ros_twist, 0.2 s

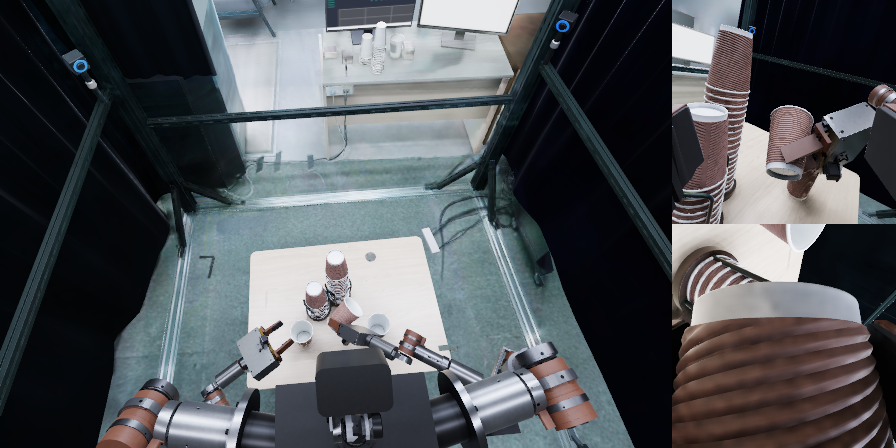R 330 9 174, 58 69 -43, -10 58 80, 65. L 277 189 293, 51 -85 14, -85 -47 24, 72. Camera -83 15 1514, 53 -2 -85, -8 -100 -3

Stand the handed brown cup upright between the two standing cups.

right_twist: {linear: {x: -0.001, y: 0.011, z: -0.112}, angular: {x: -0.93, y: -0.54, z: 0.07}}
right_gripper: {position: 0.062}
left_twist: {linear: {x: -0.017, y: 0.064, z: 0.002}, angular: {x: 0.00, y: 0.00, z: 0.00}}
left_gripper: {position: 0.072}
